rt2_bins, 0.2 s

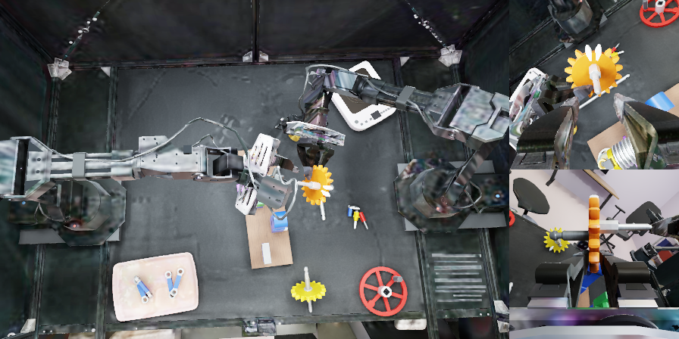R 22 -109 231, -96 18 -19, 3 80 61, 10. L -3 -52 305, -4 -78 -62, -85 35 -39, 33. Camera -158 24 1053, 23 -1 -97, -4 -100 0

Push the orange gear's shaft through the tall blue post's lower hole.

0 128 128 128 128 128 128 255 128 122 124 128 128 128 100
